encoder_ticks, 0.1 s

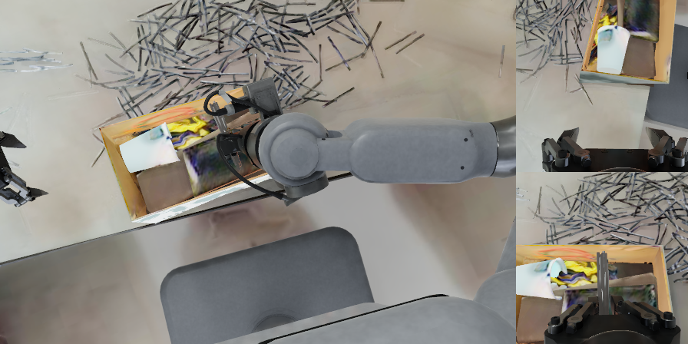R joints -12 50 -49 118 123 -18 69, 396 -4 137, 34 27 -90, 15 -96 -23, 15. L joints 106 43 -38 -99 -66 10 43, 403 310 210, -3 -28 -96, -96 -25 10, 87. Camera 152 7 1199, 16 -4 -99, -25 -97 0
1914,2612,1495,3389,3443,1843,2827,15,3250,2533,1616,916,1299,2162,2542,87

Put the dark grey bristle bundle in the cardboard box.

1892,2626,1477,3359,3405,1855,2803,0,3250,2533,1616,916,1299,2162,2542,88
